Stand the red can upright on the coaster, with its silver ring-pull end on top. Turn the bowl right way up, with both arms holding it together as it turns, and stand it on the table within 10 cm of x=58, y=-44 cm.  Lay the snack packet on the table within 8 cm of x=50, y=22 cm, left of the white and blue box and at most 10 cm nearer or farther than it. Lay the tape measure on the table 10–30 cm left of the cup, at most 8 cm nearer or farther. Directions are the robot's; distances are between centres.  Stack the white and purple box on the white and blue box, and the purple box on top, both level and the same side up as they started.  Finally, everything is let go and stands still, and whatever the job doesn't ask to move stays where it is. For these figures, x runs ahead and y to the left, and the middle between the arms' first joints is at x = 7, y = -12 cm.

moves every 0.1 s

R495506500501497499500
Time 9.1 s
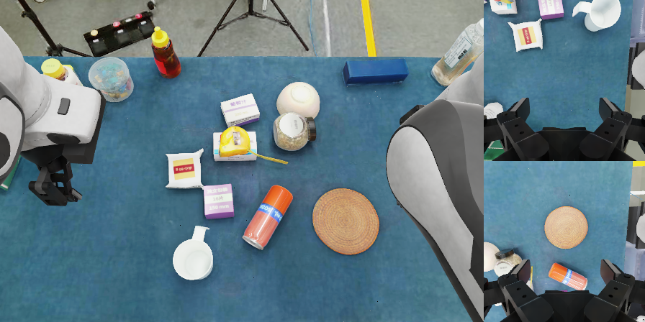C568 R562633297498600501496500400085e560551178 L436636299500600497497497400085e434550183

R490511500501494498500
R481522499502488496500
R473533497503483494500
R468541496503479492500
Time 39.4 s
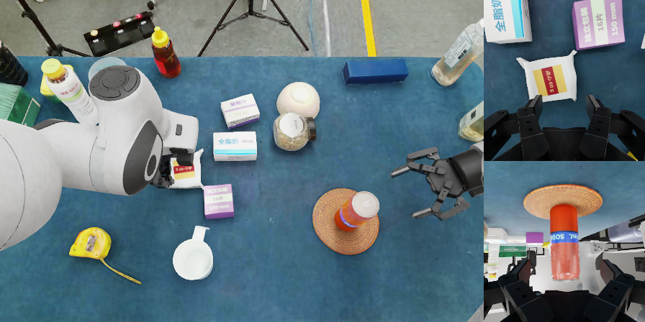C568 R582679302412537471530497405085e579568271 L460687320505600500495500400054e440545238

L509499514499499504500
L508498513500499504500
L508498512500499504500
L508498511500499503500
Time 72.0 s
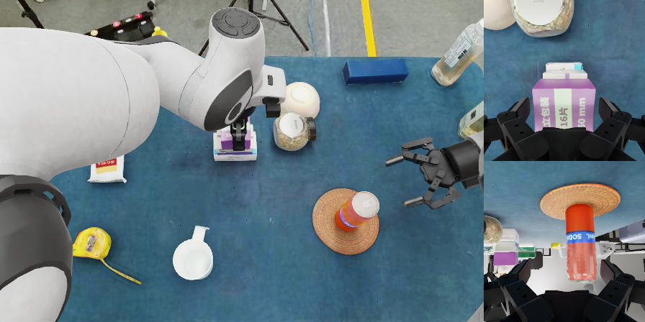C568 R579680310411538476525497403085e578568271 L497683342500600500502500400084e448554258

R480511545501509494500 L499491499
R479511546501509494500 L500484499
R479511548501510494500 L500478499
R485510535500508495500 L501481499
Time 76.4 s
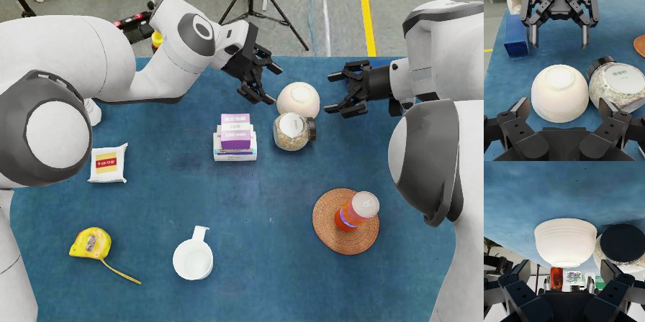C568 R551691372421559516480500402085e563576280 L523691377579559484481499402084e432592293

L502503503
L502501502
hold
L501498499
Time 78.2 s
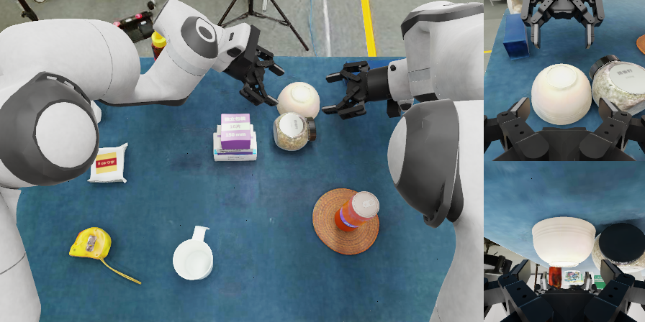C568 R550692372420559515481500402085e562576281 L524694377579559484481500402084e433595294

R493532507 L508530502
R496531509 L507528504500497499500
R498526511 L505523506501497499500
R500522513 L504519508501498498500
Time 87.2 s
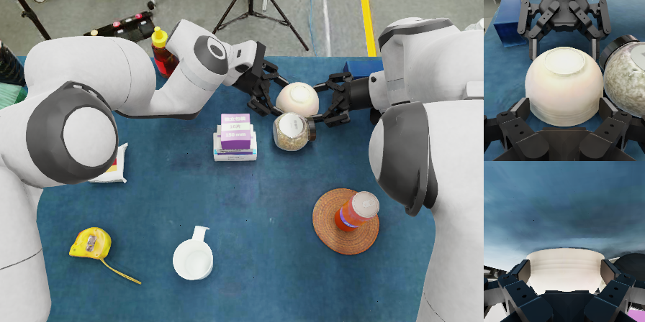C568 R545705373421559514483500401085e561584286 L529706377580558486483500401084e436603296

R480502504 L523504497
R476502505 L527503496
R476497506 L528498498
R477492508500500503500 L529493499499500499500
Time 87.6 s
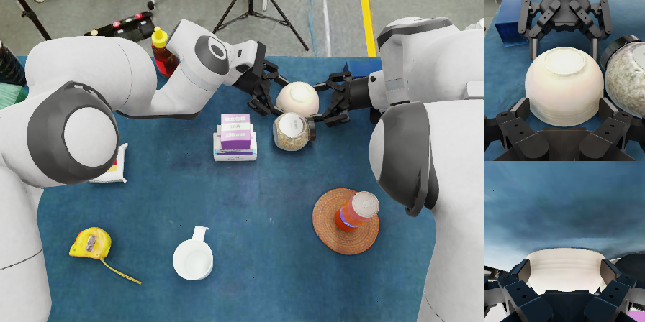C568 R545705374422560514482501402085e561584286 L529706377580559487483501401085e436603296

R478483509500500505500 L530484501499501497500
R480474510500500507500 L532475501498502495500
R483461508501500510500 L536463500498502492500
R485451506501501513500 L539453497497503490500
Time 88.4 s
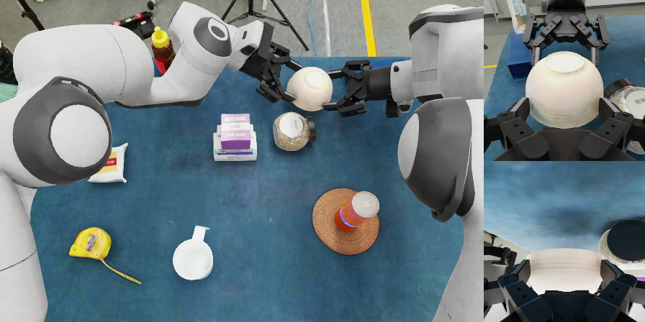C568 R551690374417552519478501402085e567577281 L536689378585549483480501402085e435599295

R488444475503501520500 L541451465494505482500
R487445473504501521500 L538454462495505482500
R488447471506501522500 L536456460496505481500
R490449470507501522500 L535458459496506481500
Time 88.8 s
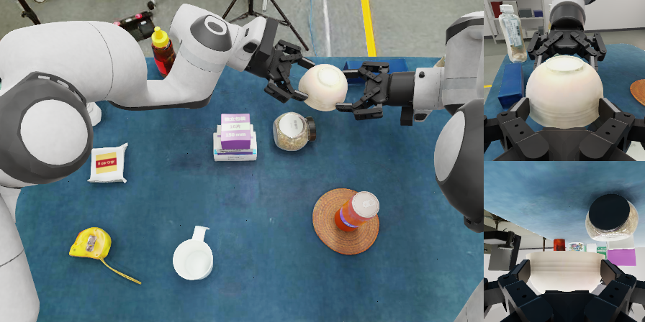C568 R556678366411538524474499403085e572571275 L542678371591535479478499403085e432597294

R492454470507502522500 L533460460496506480500
R494458471507502522500 L531462462496506480500
R495463474507502521500 L528465466496506480500
R496467477508502520500 L526468469496506480500
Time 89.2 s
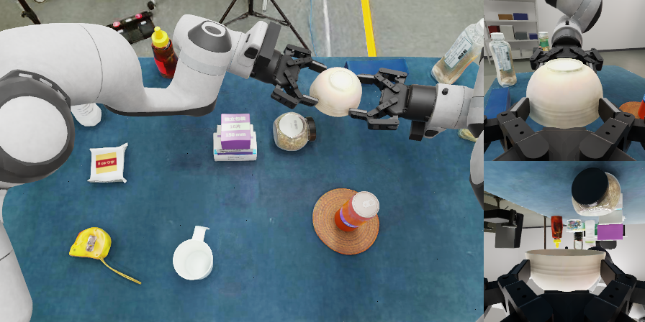C568 R560669358407521529470498405085e577567271 L546669363594521473473498404085e428596294

R495471482507501518500 L524474474496505481500
R494475486507501517500 L522479478496505481500
R493478491507501514500 L519484483497504483500
R491480494507501513500 L517488487498503485500
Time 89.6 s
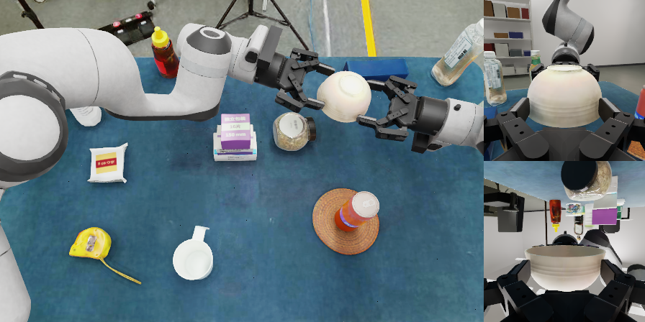C568 R563665352406509532468498405085e580567270 L548664358595509469469498405085e426598294

R490483499499500512500 L516490491492501490500
R488486502492500512500 L515492493486501495500
R488488505478500515500 L515492495474500502500
R487488505468500518500 L514493496465500507500
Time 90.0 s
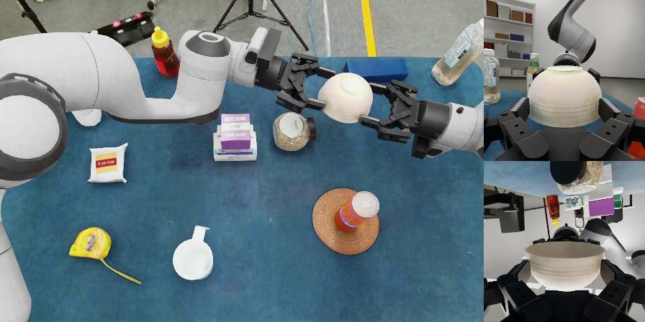C568 R563664351406506533467488407085e581567269 L548664357595504469470487406085e425600295

R488489506456500522500 L514493496453500511500
R488490505447500524500 L515494495445500515500
R489490505441501526500 L516494495439501518500
R490491505437501527500 L516494495436502521500
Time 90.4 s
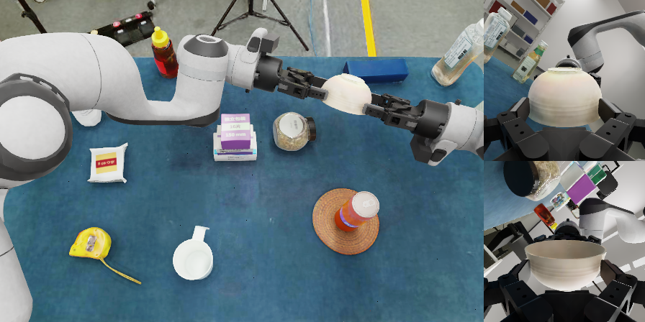C568 R562664351406505533472436428085e581567269 L548664357595500470477436427085e426600295

R490491505435501528500 L517493494434502522500
R490491505434501528500 L517493494433502522500
R490491506434501528500 L517492494433502522500
R490491506434501528500 L517492493433502522500
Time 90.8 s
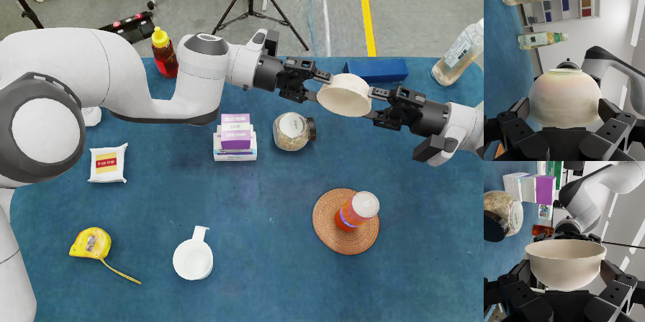C568 R562663351405504532495400499085e581567269 L548664357596501470501400498085e430597294

R490492506434501528500 L517492493433502521500
R491492506434501528500 L517491493433502521500
R491492506435501527500 L517491493434502520500
R491492505437501526500 L518490493436502520500
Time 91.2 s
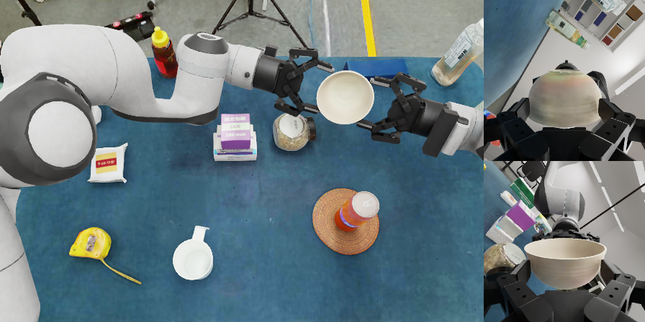C568 R562663351406504533519426564085e581567269 L547665357595502470522426564085e433595294

R491493505443500524500 L518490494442502517500
R491493505449500522500 L518489494448502516500
R491493505461500518500 L518489495460501512500
R490493505470500515500 L518489496469501509500
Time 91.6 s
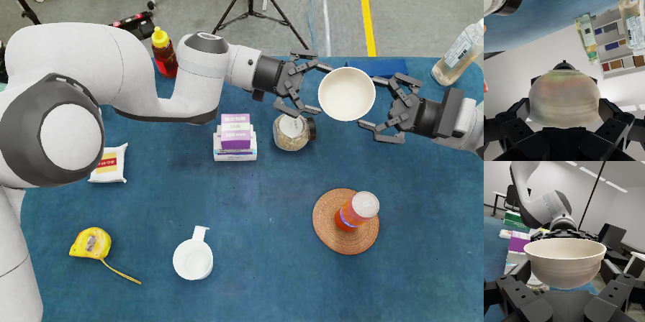C568 R562663351406503533531473591085e581567269 L547665357595502469530473592085e435594293

R492494503482499508500 L520490494482500507500
R493495501490498503500 L520491492492500507500
R496496498494498498500 L523492489499498509500
R499497494495497493500 L524494486503497513500
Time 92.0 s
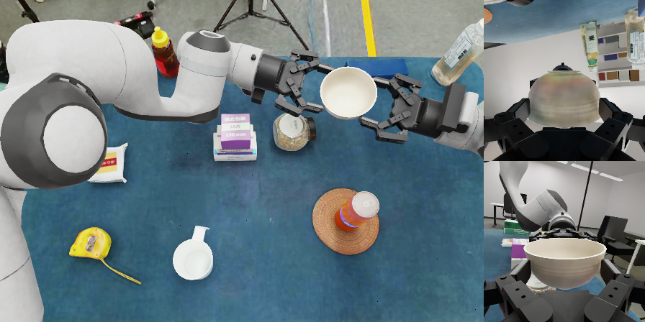C568 R563663351406504534533484593085e581567269 L548665357595505470530485594085e437592293

R502499489494496489500 L526495480505496517500
R503500484494495487500 L527496474505496520500
R503502480494495485500 L527498471506495522500
R503503478494495485500 L527499468506495522500
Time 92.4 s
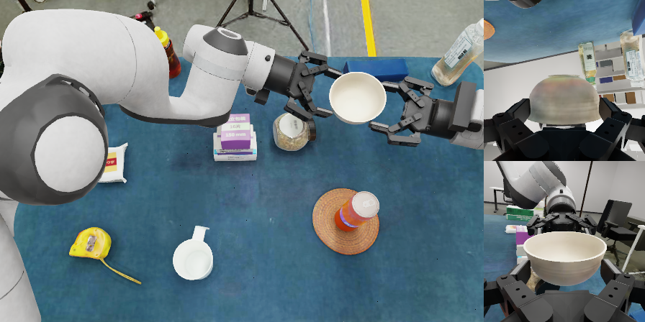C568 R569665349408519533531485594085e580563265 L553666354594526477527486595085e442581287

R504506475494495485500 L527502466505495522500
R504508474494494485500 L528505465505495521500
R506513473494494486500 L530510464504495521500
R507517472494495486500 L532514463504495520500
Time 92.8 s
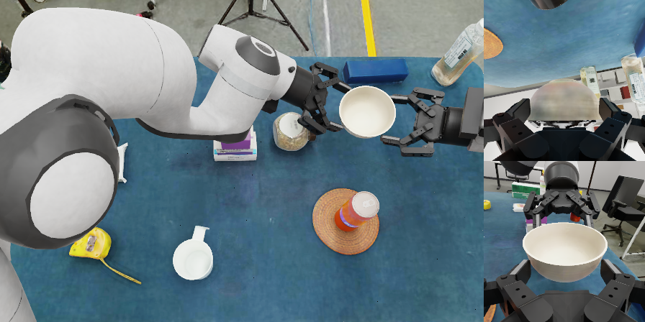C568 R576669342412535531527486595085e578559261 L558671347586549486523487596085e449572279

R508524472494495487500 L532520464504495519500
R507529473495495487500 L532524465504496518500
R502523479496495491500 L528519471503498514500
R500527482497495492500 L525523475502499512500
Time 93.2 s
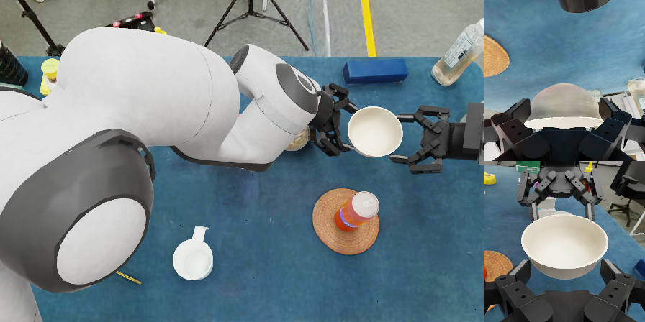C568 R581677336417548528525487596085e578558260 L563679341577563494519487597085e457569274

R499530485498495493500 L522526479501500511500
R498533487498495494500 L521528481501500510500
R499534490498495495500 L520529485501501508500
R499533493498495497500 L519528488500501505500
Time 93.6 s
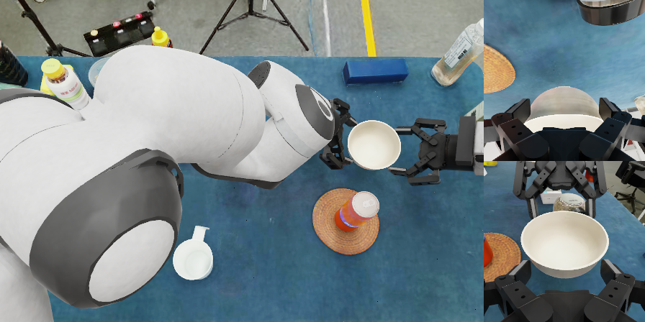C568 R584687331421555527523487596085e578559261 L564688336569573498517487598085e464570273

R499529496498495498500 L518525492500502504500
R499525499498495499500 L517521495500502503500
R499520502499496499500 L516515498
R500516505500497499500 L517511501
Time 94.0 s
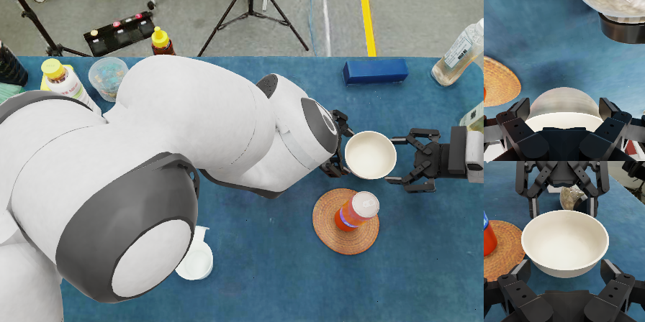C568 R584693329422558524521488597085e578562265 L564695333566575497518488598085e466573274

R500514506 L517509503501502500500
R501513507e495514517 L516508504501501500500
R501513508e496514518 L516509505
R502514509501498500500 L516510506501502500500
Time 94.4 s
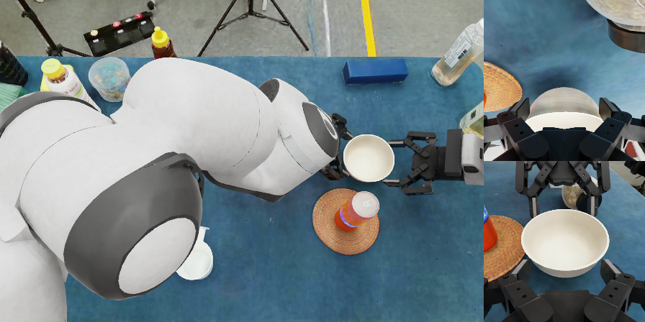C568 R584696328423559523520489597085e577563266 L564698332564576498517489598085e467574274

R502512509 L516508506
R502509509 L517505506
R502506509 L517502506
R502505509 L517501506
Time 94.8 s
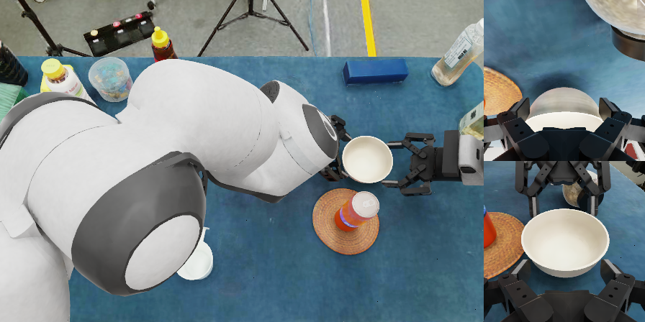C568 R584698328423559523520489597085e577564268 L564699333564577497517489598085e468575275

R502504509 L517500506
R501503507 L515500505
R498502505 L513500502
R496501503 L510500500
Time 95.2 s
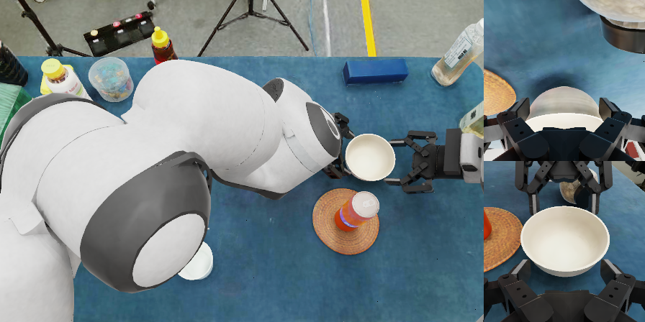C568 R586699330423560523520488597085e577566269 L566699334564577498518488598085e468576275

R494501502 L509500499
R494500502 L508500499
R494500502 L508500499
R494500502 L508500499
R494500502 L508500499
R494500502 L508500499
R494500502 L508500499
R494500502 L508500499
R494500502 L508500499
R494500502 L508500499
R503498500 L500498501
R511496498 L491496503
R521484496 L482484504
R530473495 L472472506
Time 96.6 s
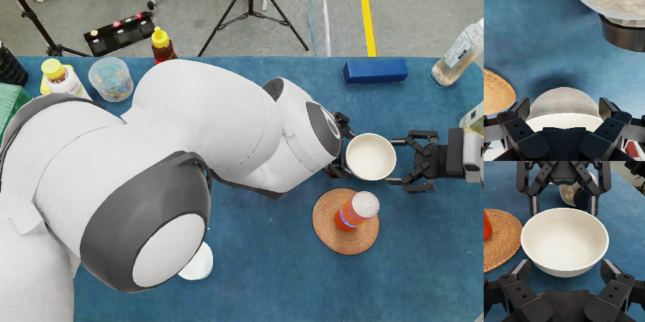C568 R587697330422558523520487597085e577566269 L566698335565576498518488598085e468576275

R532461494 L469458507
R531450492 L466447505
R523450491 L467450500
R517452491 L470458496
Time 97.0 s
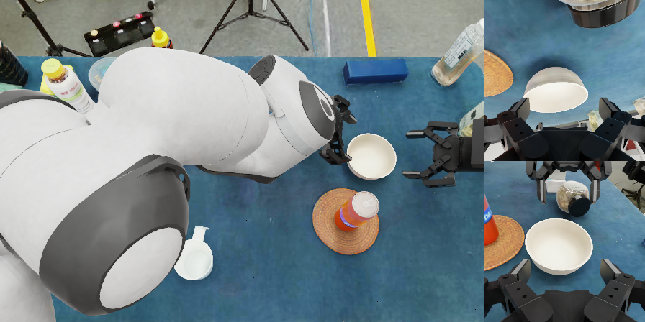C568 R593687331422557524519485597085e578563266 L563685338567574498519486597085e464569271

R512466490 L473475493499500503500
R509480488497500499500 L476489493499499504500
R508490487496500499500 L478499494499499503500
R507495485496500499500 L479503495499500503500
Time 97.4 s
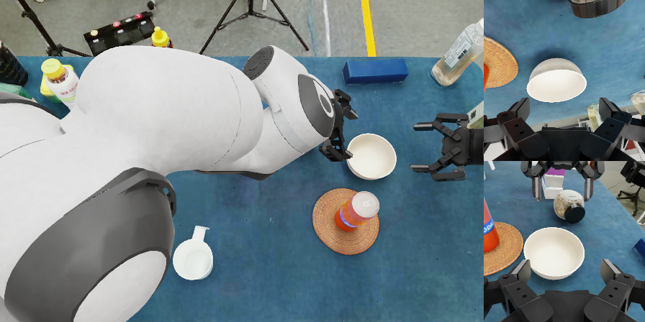C568 R594681332422557524519485597085e578560262 L562680337566575498519487597085e463565267

R507496486496500500500 L480502497
R507496486496500500500 L481501498
R507495488 L483499498
R505494492 L487497498
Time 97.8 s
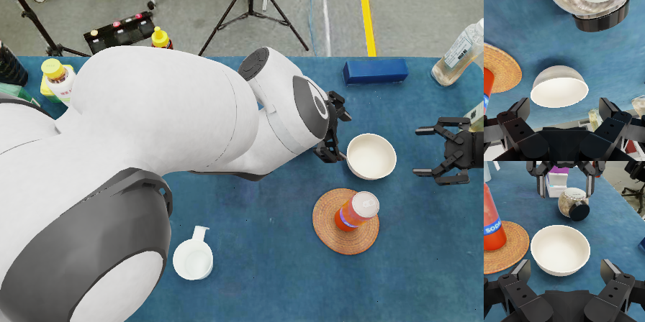C568 R595681329422559521518488598085e578560262 L558681337565576498519487597085e462564267

R503494496 L493496498
R501495498 L498497498
R500497500
L503501500
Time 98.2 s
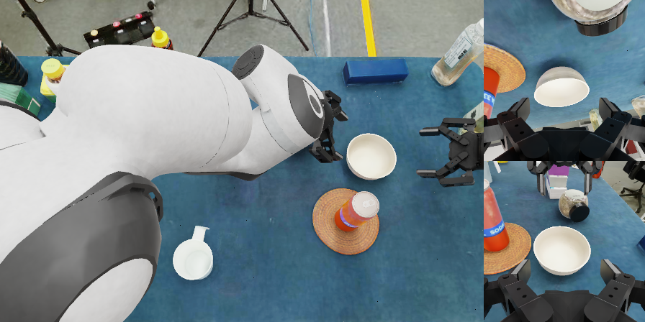C568 R596680328422558522519488598085e578559260 L556680336564576497519487597085e461563266

R499502501 L503502500
R499502501 L503502501
R499502501 L503502501
R500502501 L503502501
R500502501 L502502501
R501502501 L502502501
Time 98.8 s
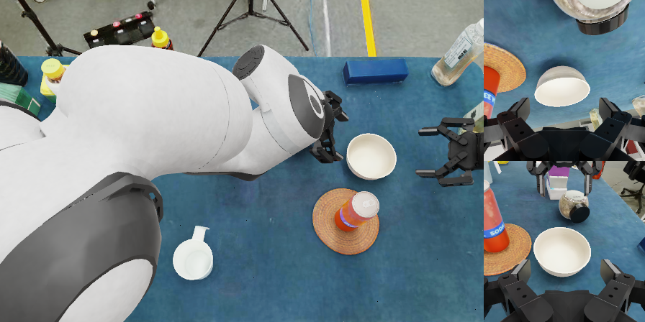C568 R595680328422558522518488598085e578558260 L556680336564576497519488597085e461563266

R501502501 L502502502
R501502501 L502502502
R501502501 L502502502
R501502501 L502502502
R501502501 L502501502
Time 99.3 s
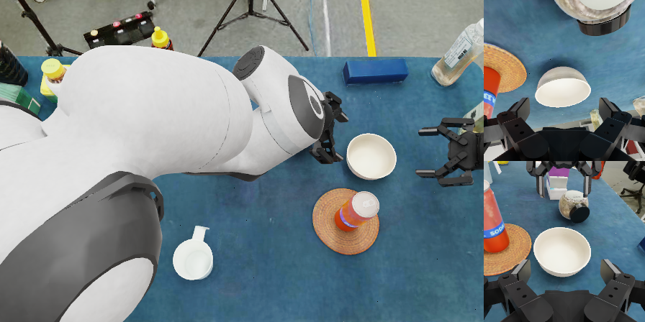C568 R595680328422558522519488598085e578558260 L556680335564576497519488597085e461563266

R501502501 L502500503
R501502501 L502500503
R501502501 L502499503
R501502501 L501500502
R501502501
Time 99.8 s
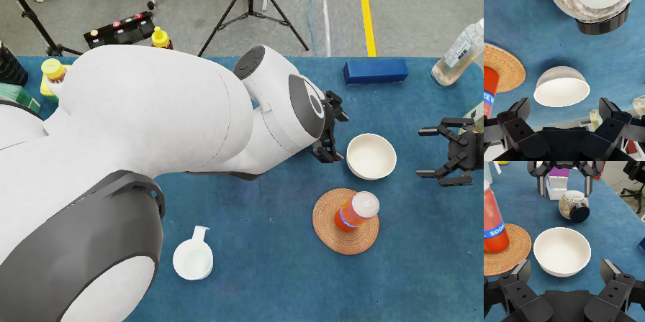C568 R595680328422558522519488598085e578558260 L557680336565576497519488597085e461563266

R501502501
R501502501
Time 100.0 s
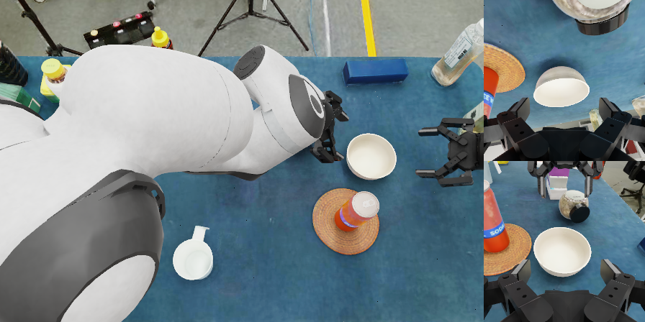C568 R595680328422558522519488598085e578559260 L557681336565576497519488597085e461563266

done
